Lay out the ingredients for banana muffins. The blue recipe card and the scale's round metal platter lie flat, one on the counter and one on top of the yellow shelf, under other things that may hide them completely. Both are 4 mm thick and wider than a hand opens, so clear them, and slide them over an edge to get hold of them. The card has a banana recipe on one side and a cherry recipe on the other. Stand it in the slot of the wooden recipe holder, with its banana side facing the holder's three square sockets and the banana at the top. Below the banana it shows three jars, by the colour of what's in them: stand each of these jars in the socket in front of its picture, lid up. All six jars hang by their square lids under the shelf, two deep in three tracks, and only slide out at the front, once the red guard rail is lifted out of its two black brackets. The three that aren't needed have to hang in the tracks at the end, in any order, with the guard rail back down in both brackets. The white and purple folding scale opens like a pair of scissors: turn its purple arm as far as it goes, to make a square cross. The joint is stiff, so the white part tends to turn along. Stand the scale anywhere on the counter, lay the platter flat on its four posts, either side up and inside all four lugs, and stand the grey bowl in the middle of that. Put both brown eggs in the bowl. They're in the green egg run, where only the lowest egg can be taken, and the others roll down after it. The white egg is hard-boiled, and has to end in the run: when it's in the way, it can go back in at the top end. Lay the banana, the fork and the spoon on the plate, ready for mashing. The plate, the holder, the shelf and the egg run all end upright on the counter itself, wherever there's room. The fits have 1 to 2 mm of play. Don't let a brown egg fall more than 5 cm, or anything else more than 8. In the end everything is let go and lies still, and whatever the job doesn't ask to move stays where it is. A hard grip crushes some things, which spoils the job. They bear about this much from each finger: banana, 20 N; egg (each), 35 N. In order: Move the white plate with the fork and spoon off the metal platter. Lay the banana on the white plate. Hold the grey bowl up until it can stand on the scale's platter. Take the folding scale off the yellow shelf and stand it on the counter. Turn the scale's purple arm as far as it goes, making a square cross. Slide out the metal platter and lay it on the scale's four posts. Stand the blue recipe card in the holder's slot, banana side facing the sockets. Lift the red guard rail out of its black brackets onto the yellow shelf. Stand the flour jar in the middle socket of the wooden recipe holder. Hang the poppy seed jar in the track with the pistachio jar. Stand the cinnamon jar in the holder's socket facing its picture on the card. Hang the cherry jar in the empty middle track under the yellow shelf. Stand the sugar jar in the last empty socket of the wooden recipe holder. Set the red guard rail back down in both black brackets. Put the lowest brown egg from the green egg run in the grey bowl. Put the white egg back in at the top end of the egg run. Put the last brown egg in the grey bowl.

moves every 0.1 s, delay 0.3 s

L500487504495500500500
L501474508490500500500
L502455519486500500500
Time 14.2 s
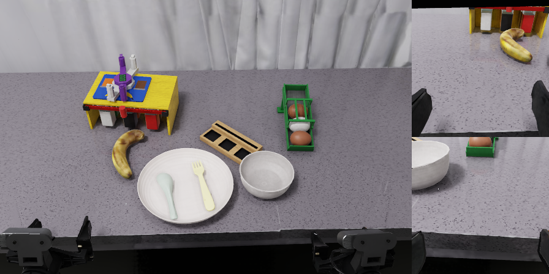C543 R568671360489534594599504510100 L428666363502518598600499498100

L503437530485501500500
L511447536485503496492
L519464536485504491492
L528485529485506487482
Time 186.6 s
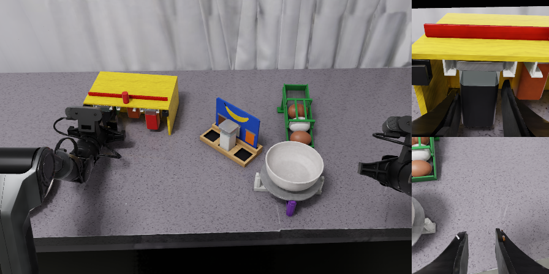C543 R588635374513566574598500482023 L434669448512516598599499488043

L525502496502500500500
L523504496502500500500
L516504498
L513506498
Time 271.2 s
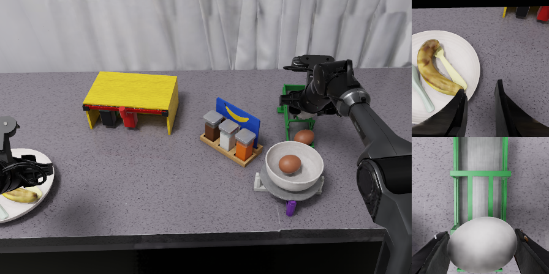C543 R562647439500581559600502497055 L415635374489566574599500514030

R502505538505500499500
R502508534504500499500
R501506529504499499500
R501501519504499499500
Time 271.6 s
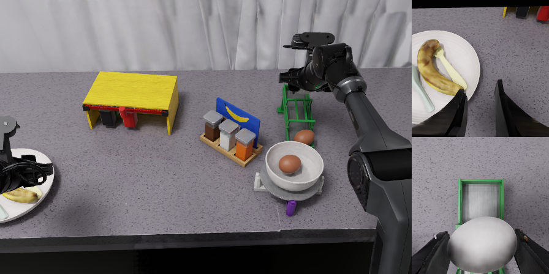C543 R562643450501576565600502497055 L415635374489566574599500514030

R502501515503499499500
R501501512
R501501512
R501501511
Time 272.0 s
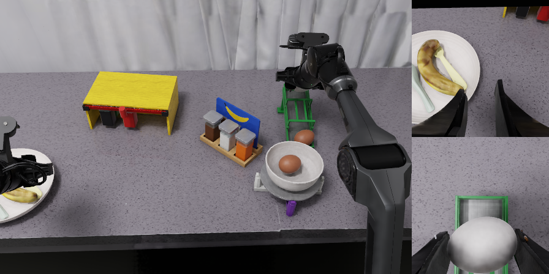C543 R562648457501576565600501497055 L415635374489566574599500514030

R501500510
R501499510503500500500
R501498510503500500500
R500497509503500500500
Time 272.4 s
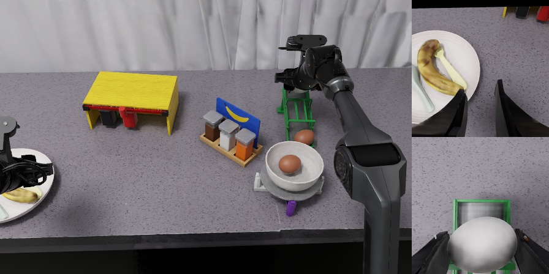C543 R563651460501577564600501497055 L415635374489566574599500514030

R501496507503500500500
R501493505503500500500
R501492504504500500500
R501491503504500500500
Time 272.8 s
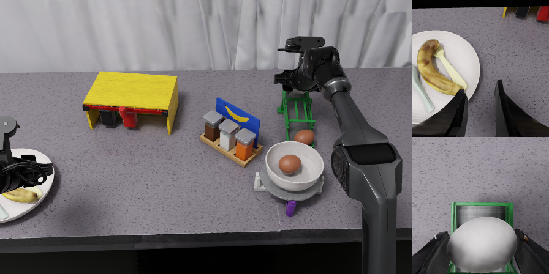C543 R563653462502577563600500497055 L415635374489566574599500514030

R501491503504500500500
R501491503504500500500
R501492503504500500500
R501492502503500500500
R501494501
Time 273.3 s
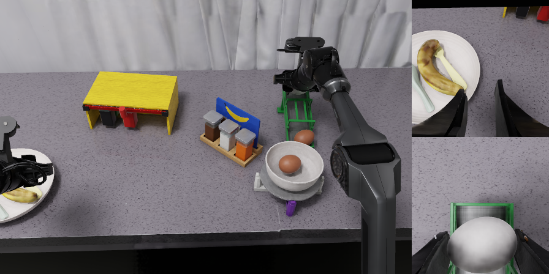C543 R563653462501577564600501497055 L415635374489566574599500514030

R500494500
R500495500
R500497501
hold
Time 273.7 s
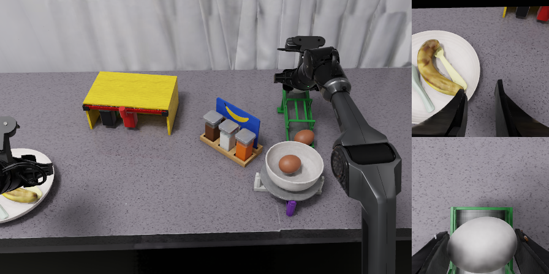C543 R563653463501576565600501497055 L415635374489566574599500514030

hold
hold
hold
hold
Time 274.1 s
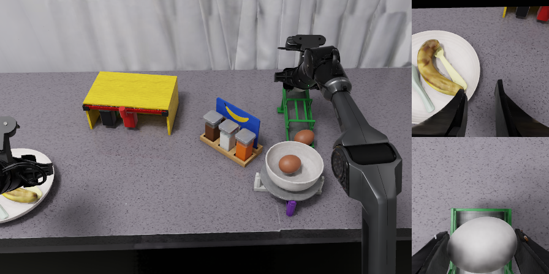C543 R563652463501576566600501497055 L415635374489566574599500514030

R500502500
R500502500
R500503500
R500508501
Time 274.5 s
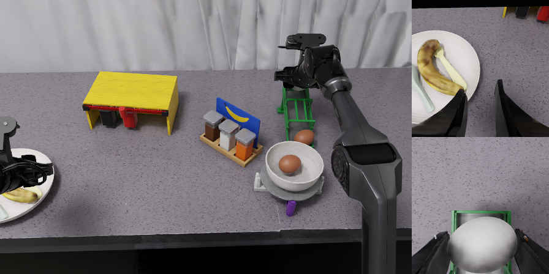C543 R563651463501575566600501497055 L415635374489566574599500514030

R500513503
R499517504
R498518504
R498517504
R498515503
R498513503
R498513503
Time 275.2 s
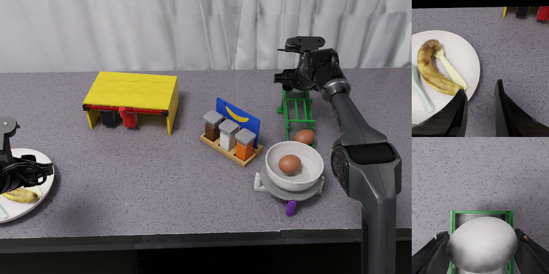C543 R563654464502575566600501497055 L415635374489566574599500514030

R498511502
R498509501
R498507500
R498506500
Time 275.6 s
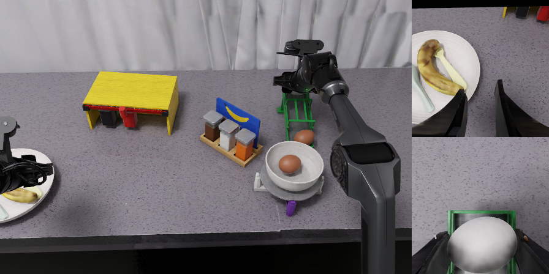C543 R563656465502575566600501497055 L415635374489566574599500514030

R498506500500499500514
R498506500500499500511
R498505500500500500506
R498502499
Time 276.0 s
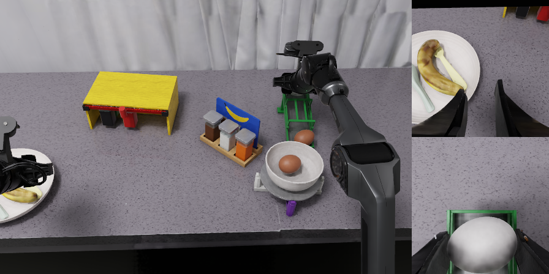C543 R563657465502575566600501497060 L415635374489566574599500514030

hold
hold
hold
hold
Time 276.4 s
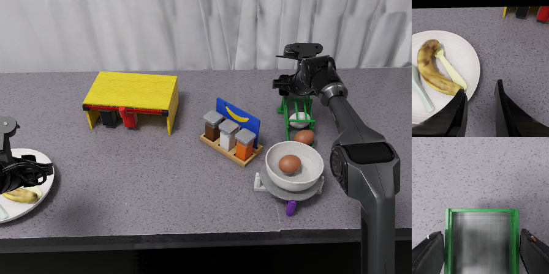C543 R563659465502575566600501497066 L415635374489566574599500514030

R500491498
R500484495
R500477493
R500472491
R500478493
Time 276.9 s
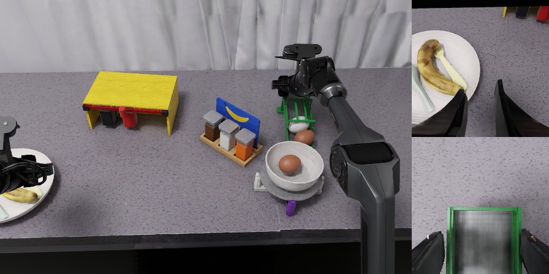C543 R562658464502575566600501497066 L415635374489566574599500514030

R500488495
R500496498
hold
hold
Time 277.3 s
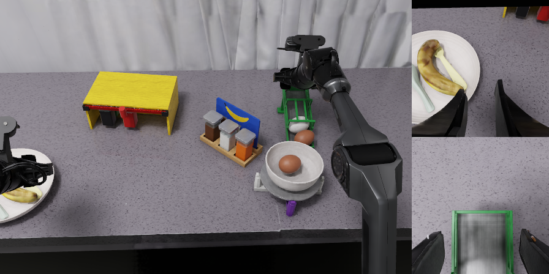C543 R562651463502574567600501496066 L415635374489566574599500514030

hold
hold
hold
hold
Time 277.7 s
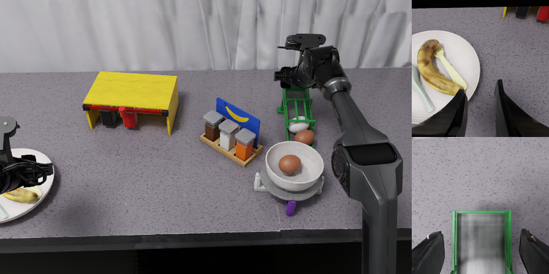C543 R563651463502574567600501496066 L415635374489566574599500514030

hold
hold
R500491485499500501500
R500481471498500501500
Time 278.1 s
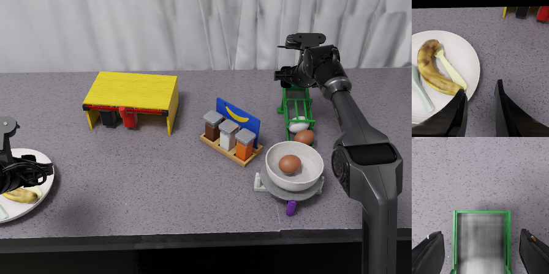C543 R562650462502575567600500497066 L415635374489566574599500514030

R499480459497500501506
R498483455497500501506
R496492457497500501500
R496507459494500502500
R497518461493500502500
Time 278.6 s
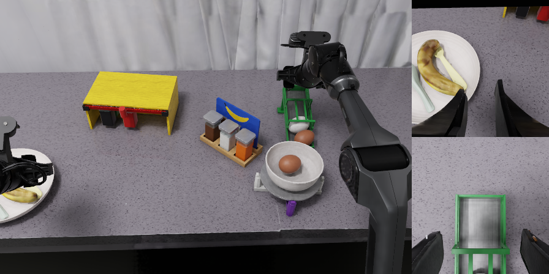C543 R563643452501576565600501497071 L415635374489566574599500514030

R497524462492500501500
R498519475494500501500
R498526483493501501506
R498532488492501500506
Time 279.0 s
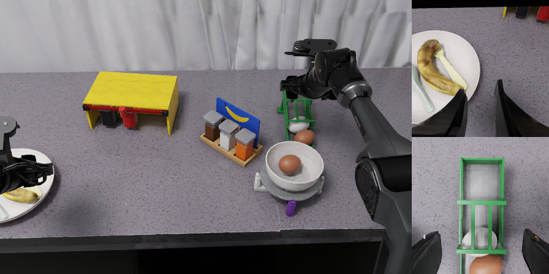C543 R562645437500580560600501498071 L415635374489566574599500514030

R498537488491501500500
R499535489491501500500
R499529491493501500500
R499525493494501500500
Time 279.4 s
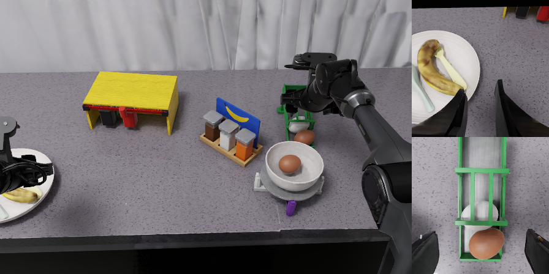C543 R562650432500583555600501497076 L415635374489566574599500514030

R499523495494501500500
R500521495494501500500
R500521495494501500500
R500523494494501500500
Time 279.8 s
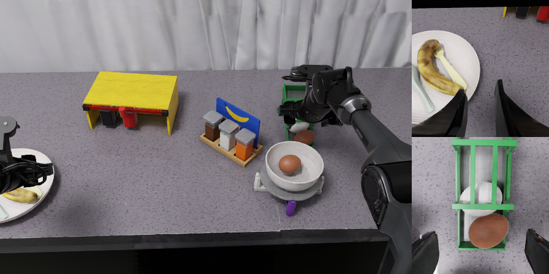C543 R561656429500586550600501498076 L415635374489566574599500514030

R500524494493501500500
R499525495493501500500
R499522496494501500500
R499521496495501500500
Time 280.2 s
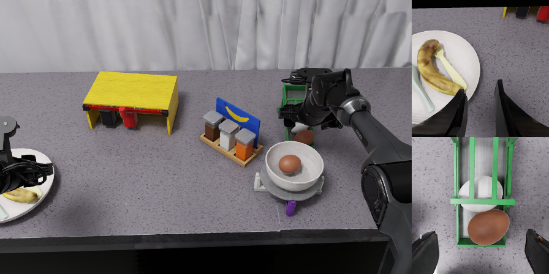C543 R561658428501587549600501497076 L415635374489566574599500514030

R500520497495501500500
R500519498495501500500
R500517498495501500500
R500517498495501500500
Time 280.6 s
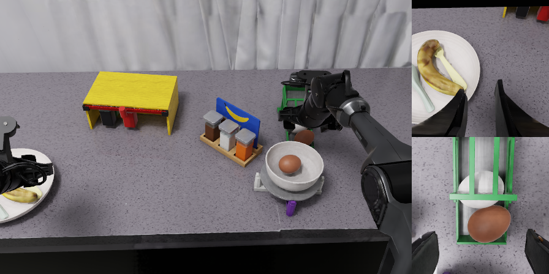C543 R561659428501588548600501497076 L415635374489566574599500514030

R500515498496501500500
R500511498497501500500
R500505498
hold
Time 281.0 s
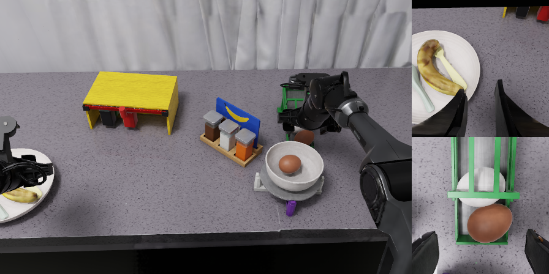C543 R561662428501589545600501497076 L415635374489566574599500514030

hold
hold
R502502501500497499500
R504505503500494498500
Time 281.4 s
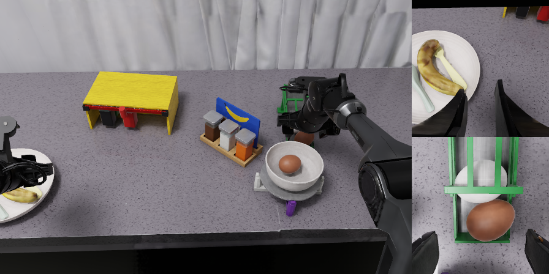C543 R561663427501590544600501496076 L415635374489566574599500514030

R505507505500492497500
R506508506500492497500
R507508506500492497500
R507508506500491497500
R506507506500491497500
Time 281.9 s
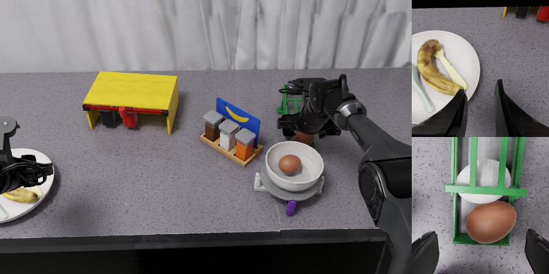C543 R562665428500590544600499502076 L415635374489566574599500514030

R506507506500491498500
R505508506500493498500
R504507506501495499500
R504507506501497499500
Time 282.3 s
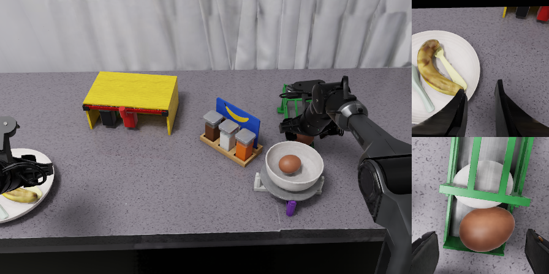C543 R563668429499590543599495513076 L415635374489566574599500514030

R503507506
R503507506
R503506505
R503503504
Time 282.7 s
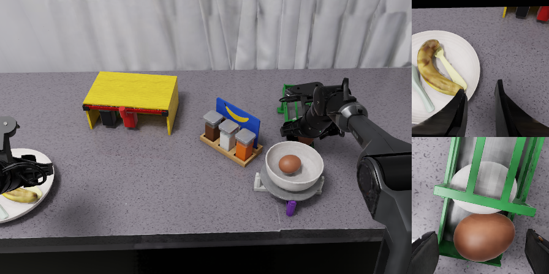C543 R564671431498590543598494518076 L415635374489566574599500514030

R503501503
R503499502501500501495
R502498502501500501495
R502498501501500501493
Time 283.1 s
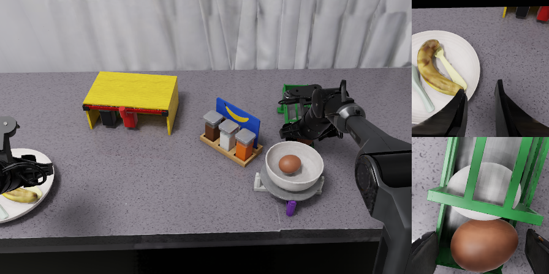C543 R564673432498590543598494518076 L415635374489566574599500514030

R502498501501500501493
R502498501501500500493
R502498501500500500493
R501499500500500500495
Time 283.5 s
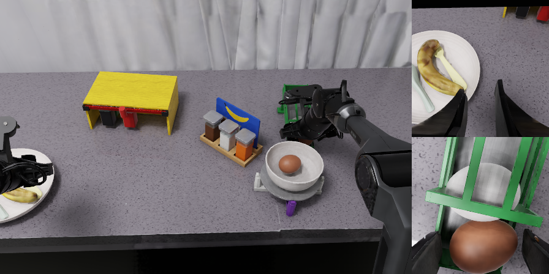C543 R564673432497590543598494519069 L415635374489566574599500514030

hold
hold
hold
hold
